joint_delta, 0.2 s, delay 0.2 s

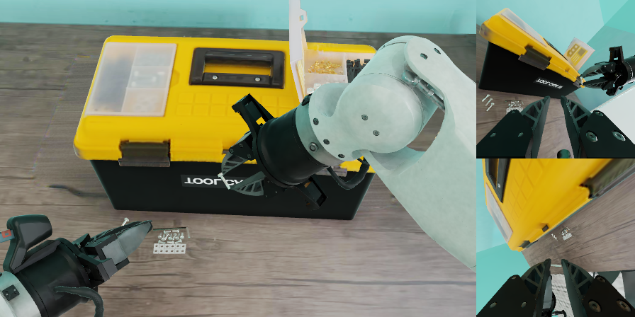R joints -26 -53 38 -83 171 17 -72, 525 -50 217, 24 59 -77, -53 -59 -61, 21. L joints 89 -62 -79 -111 -70 36 -2, 482 63 169, 69 -69 -20, -42 -62 66, 19. Camera 89 -51 784, 64 -1 -77, -2 -100 0

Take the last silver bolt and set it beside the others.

R445466546499513459504489 L501468494486463509525501
